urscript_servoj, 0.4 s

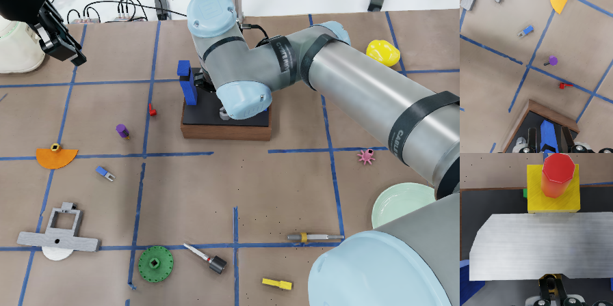R joints 113 -55 79 -127 -96 25, 654 14 122, 21 -1 -98, -4 -100 0, 10. L joints -84 -98 -80 -89 82 -110, 581 256 363, 7 -14 -99, 90 44 0, 28. Camera 177 -28 802, 42 4 -91, -1 -100 -5
servoj([1.9654, -0.9549, 1.3867, -2.2105, -1.6682, 0.4281]) # right
rq_move(226) # right
servoj([-1.4695, -1.7064, -1.3951, -1.5453, 1.4370, -1.9217]) # left
rq_move(176) # left

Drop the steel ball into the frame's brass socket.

servoj([1.9647, -0.9520, 1.3902, -2.2157, -1.6690, 0.4278]) # right
rq_move(248) # right
rq_move(177) # left
